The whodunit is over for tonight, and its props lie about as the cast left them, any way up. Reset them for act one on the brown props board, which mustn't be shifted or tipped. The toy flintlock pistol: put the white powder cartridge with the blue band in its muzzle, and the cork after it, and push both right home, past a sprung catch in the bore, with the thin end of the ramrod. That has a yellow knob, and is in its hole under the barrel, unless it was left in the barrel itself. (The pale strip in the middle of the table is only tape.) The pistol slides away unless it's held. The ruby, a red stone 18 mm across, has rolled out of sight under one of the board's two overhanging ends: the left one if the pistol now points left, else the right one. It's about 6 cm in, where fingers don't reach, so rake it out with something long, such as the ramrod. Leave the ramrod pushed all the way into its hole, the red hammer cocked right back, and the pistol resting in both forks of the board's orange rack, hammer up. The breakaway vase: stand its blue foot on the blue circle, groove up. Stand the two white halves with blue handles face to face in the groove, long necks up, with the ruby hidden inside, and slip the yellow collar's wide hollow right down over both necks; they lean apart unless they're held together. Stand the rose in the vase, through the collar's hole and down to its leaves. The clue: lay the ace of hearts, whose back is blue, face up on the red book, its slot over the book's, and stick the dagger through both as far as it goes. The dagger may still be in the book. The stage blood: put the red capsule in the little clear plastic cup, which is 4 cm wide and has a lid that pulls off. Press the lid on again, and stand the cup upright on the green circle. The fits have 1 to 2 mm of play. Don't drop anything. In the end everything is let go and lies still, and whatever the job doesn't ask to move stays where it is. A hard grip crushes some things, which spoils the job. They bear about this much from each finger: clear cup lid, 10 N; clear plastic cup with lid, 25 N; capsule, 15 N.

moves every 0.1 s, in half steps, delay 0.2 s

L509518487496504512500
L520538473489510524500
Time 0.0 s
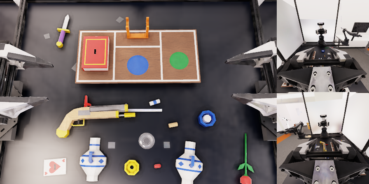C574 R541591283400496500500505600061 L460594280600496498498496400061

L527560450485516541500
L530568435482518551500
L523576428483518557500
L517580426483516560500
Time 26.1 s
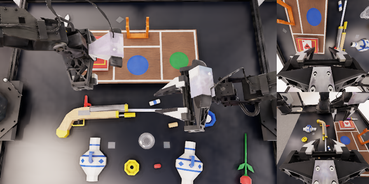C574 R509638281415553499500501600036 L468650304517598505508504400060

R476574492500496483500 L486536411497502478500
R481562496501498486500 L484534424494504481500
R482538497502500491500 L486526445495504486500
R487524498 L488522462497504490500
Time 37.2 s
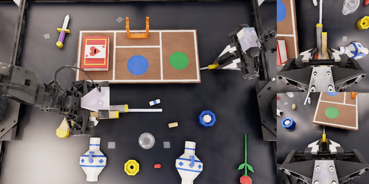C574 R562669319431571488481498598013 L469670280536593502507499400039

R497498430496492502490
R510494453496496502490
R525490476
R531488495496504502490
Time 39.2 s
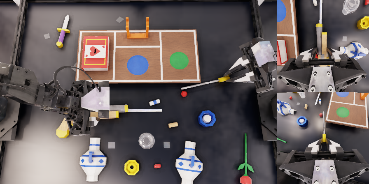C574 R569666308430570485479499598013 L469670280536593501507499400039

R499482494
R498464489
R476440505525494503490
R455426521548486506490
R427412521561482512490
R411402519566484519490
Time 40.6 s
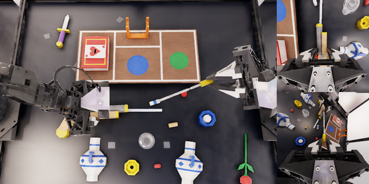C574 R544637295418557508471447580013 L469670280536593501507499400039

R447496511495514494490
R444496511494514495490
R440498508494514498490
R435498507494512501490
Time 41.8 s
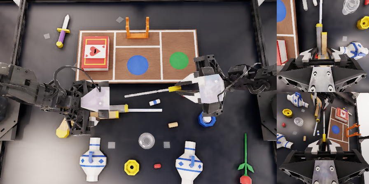C574 R525647294427568512485468593013 L469670280536593501507499400039

R433526439480482510490
R437544414472476507490
R446554398468474503490
R464550404470476500490
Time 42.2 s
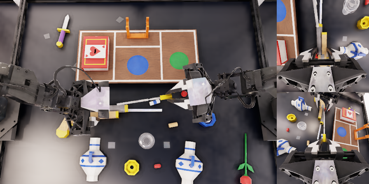C574 R519654288426568502483479596013 L469670280536593501507499400039

R476542418473480500490
R482526444482486501490
R480514463486490505490
R482504477492494507490
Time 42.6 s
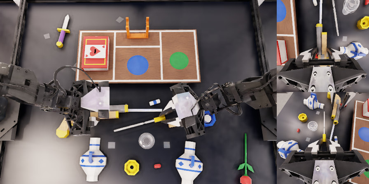C574 R516666275431570483473497596013 L469670280536593501507499400039

R481500486496496509490
R478494489497498510490
R483496490498498509490
R487496491
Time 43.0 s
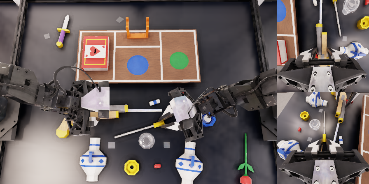C574 R515670272431569479471500596013 L469670280536593501507499400039

R488492489
R490492490
R492494491
R490494490
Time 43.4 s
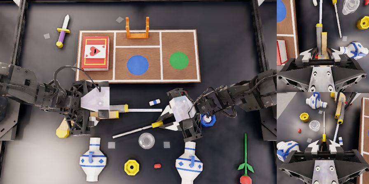C574 R514670272430568479472500596013 L469670280536593501507499400039

R490494490
R490494490
R490492490
R492494491
R490490490499496504523
R488486489499498504523
R486480489498498506519
R484474495497500508500
R488456499497500510500
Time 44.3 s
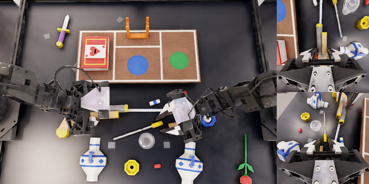C574 R514670271430568478470500595033 L469670280536593501507499400039

R491440498497500510500
R504416505497500510500
R512402511498500509500
R508430546501500508500
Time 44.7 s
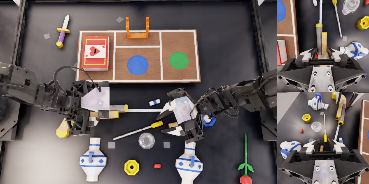C574 R515666271430568478470500595035 L469670280536593501507499400039

R503462577504502505500
R503490587
R505498578500502503500
R503498550
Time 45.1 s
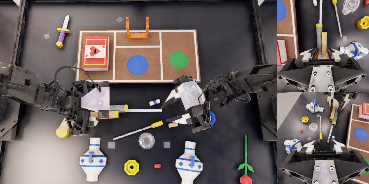C574 R518659280430568480473500596035 L469670280536593501507499400039

R501498533499500502500
R494492515
R489488504
R488486499498498506500
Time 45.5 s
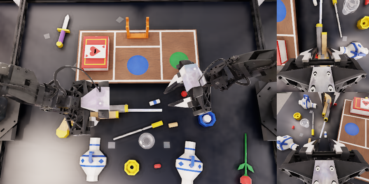C574 R520661290430570482474499597035 L469670280536593501507499400039

R485482497497498508500
R488484496497498508500
R487482498498498506500
R488486499
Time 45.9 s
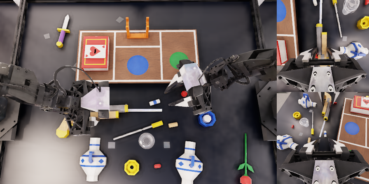C574 R521661290431570481474500597035 L469670280536593501507499400039

R492488501
R494490501
R494492501
R497494500
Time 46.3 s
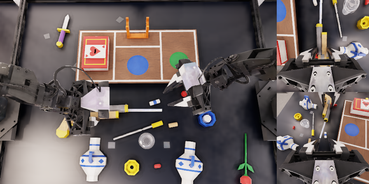C574 R520660290430569480473500596035 L469670280536593501507499400039

R497496500
hold
hold
hold
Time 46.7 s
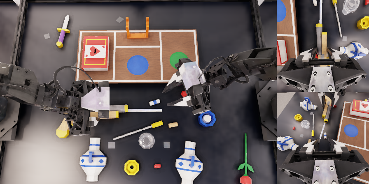C574 R519659290429568480473500596035 L469670280536593501507499400039

hold
R498518503502498494491
R492534507505496486491
R495534506505496486494
R493534502503496490500
R490534497502496491500
R491534496502496491500
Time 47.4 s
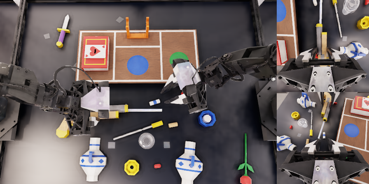C574 R518662291433571481472499596027 L469670280536593501507499400039

R494524495502496494500
R494520491
R491520488
R492522487
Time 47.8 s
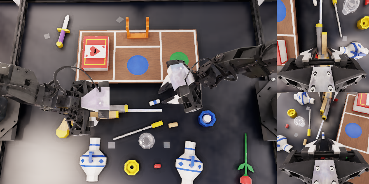C574 R516666292435574481471500596027 L469670280536593501507499400039

R494522488
R491520488
R494516491
R497512490
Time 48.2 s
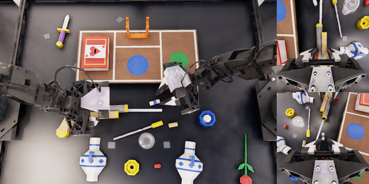C574 R514668292435574481471500596027 L469670280536593501507499400039

R500508490
R503508490
R503510492
R503510492
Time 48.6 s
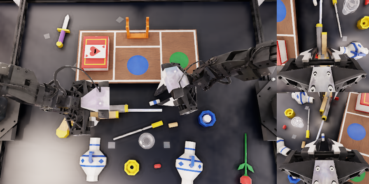C574 R513669291435574481471500596027 L469670280536593501507499400039

R502506494
R501502496
R501502498
hold
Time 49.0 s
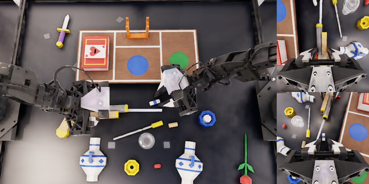C574 R514670291436574480470500595027 L469670280536593501507499400039

hold
R500500500500500500474
R500500500500500500474
R500500500500500500487
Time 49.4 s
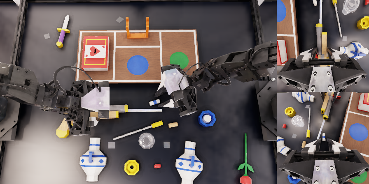C574 R514670290436574480470500595020 L469670280536593501507499400039

R500502500500502500489
R500502500500500500489
R501502498500500500489
hold
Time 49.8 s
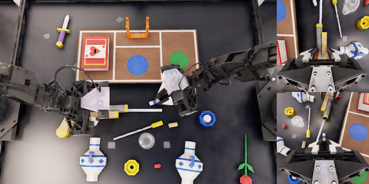C574 R513670290436574480470500595012 L469670280536593501507499400039

hold
hold
hold
R501484498
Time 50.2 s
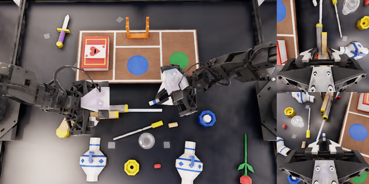C574 R513670290436574480470499596012 L469670280536593501507499400039

R500466500
R477454501502510507490
R452444504505520516490
R444456501505526516490
R446466500503528512490
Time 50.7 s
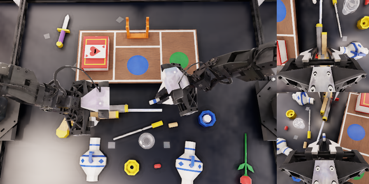C574 R512667290435574483474499596012 L469670280536593501507499400039

R457478498500528507490
R465488494498528503490
R475502487494526495490
R481510479490524493490
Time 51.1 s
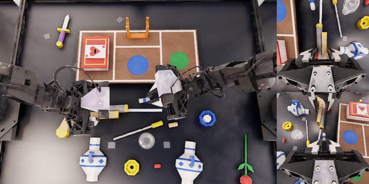C574 R505663290429571495487495599012 L469670280536593501507499400039

R482518477490520493490
R479522477492516494490
R478522486494510495490
R476516492496506499490
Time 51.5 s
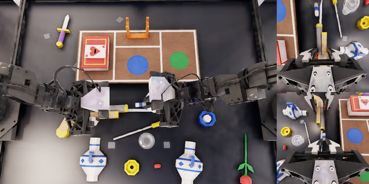C574 R502666286433574501499498600012 L469670280536593501507499400039

R477506501
R480498500
R483492500
R487490501
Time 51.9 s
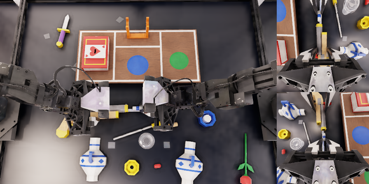C574 R500670285435576501502500600012 L469670280536593501507499400039

R491490498
R491490498
R491490498
R492490501
R494492501
R496492499
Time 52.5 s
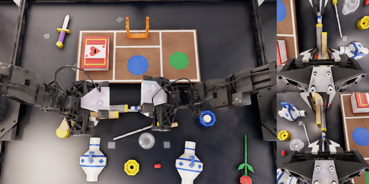C574 R499670285434575501503501600012 L469670280536593501507499400039

R494492501
R497496500
R497496500
hold
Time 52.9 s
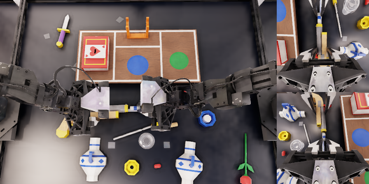C574 R498669285434575501502500600012 L469670280536593501507499400039

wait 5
R498496499
R494494498
R494494498
hold
hold
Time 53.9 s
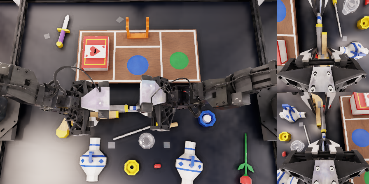C574 R498669285434575501503501600012 L469670280536593501507499400039

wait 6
R498502499
R496502499
R488500499
R488504499
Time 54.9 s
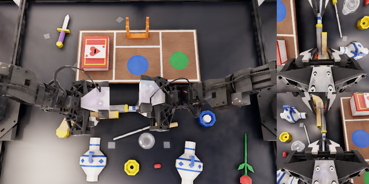C574 R497668285433575501502500600012 L469670280536593501507499400039

R484504498
R478504499
R480502497
R478500499
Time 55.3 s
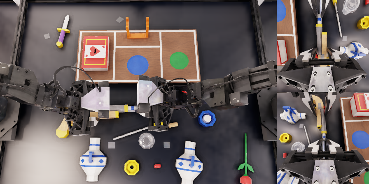C574 R496668285434575501503500600012 L469670280536593501507499400039

R481502499
R483502500
R488504499
R494504498
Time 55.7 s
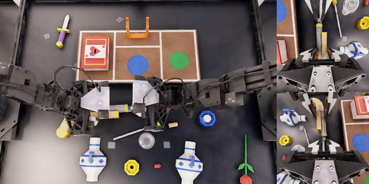C574 R493668285434575501503501600012 L469670280536593501507499400039

R496504499
R494504498
R496504499
R498504499
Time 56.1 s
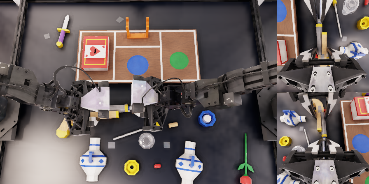C574 R493668285434575501503501600012 L469670280536593501507499400039

hold
hold
hold
hold
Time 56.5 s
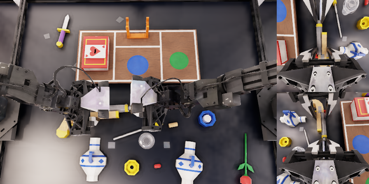C574 R492668285433575501502501600012 L469670280536593501507499400039

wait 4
R500502500500500500524
R500502500500500500524
R503502500500500500518
hold
hold
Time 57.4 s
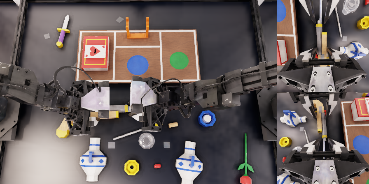C574 R492668284433574501502500600033 L469670280536593502507499400039

hold
R502502504
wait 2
R509492502
R518484503
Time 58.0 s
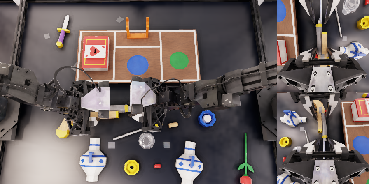C574 R492668284433574501501500600034 L469670280536593502507499400039

R529452501
R537422500
R571436495504494505500
R600466489507486508500
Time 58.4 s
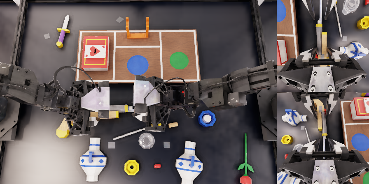C574 R495665284434575501502500600034 L469670280536593502507499400039

R618494478506480509500
R621504470504476508500
R613510464501476506500
R604512463499478504500
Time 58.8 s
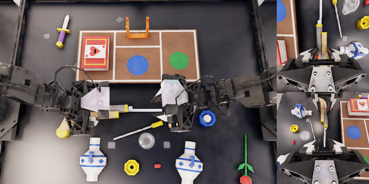C574 R512659282431572498495498600034 L469670280536593502507499400039

R589514464496480502500
R578512465494484501500
R561512475496488499500
R547510480496490499500
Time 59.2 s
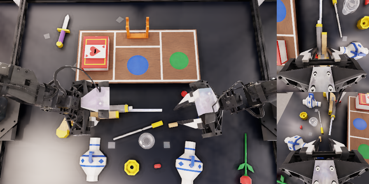C574 R528661276429570489483498598034 L469670280536593502507499400039

R528510489
R516508495
R510508500
R509508502
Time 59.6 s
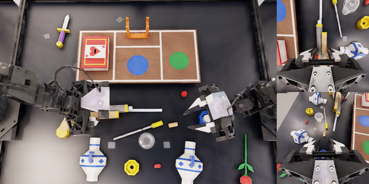C574 R534661273429569484477500597034 L469670280536593502507499400039

R507506500
R507506500
R505504504
R503504502
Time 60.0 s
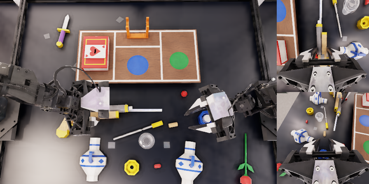C574 R535661273430569483477500597034 L469670280536593502507499400039

R502504501
hold
hold
R502504501
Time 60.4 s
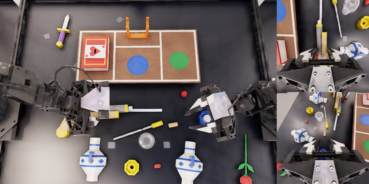C574 R535662273430569483477500597034 L469670280536593502507499400039

hold
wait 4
R491510498500504500493
R482522497500508500493
R482516494500506500495
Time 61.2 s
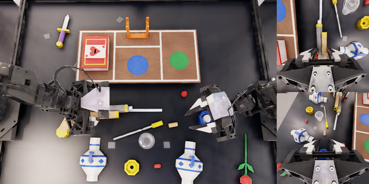C574 R535663273430570484478500597033 L469670280536593502507499400039

R476512489
R472510491499502502500
R470510490
R476502492
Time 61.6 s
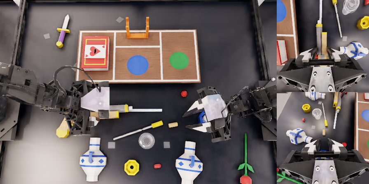C574 R534667274431571487481500598027 L469670280536593502507499400039

R482502491
R479502492
R477502491
R477504491
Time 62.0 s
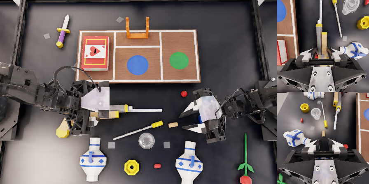C574 R532669273431572487482501598027 L469670280536593502507499400039

R478504489499500504500
R484502491
R492502491
R495500494
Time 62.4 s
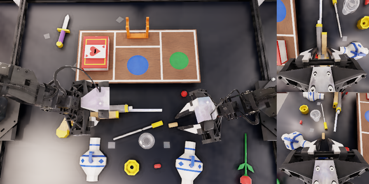C574 R529670273430570487483500599027 L469670280536593502507499400039

R498500493
R498500493
R498502493
R498500493
R498502493
R498500493
R498500493
R498500493500498500474
R499500492500498500474
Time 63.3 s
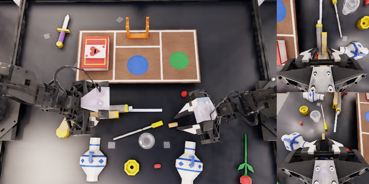C574 R528670273429570488483500599027 L469670280536593501507499400039

R498500493500498500486
R500500493500496500489
R500500493500498500489
R500500493500498500489
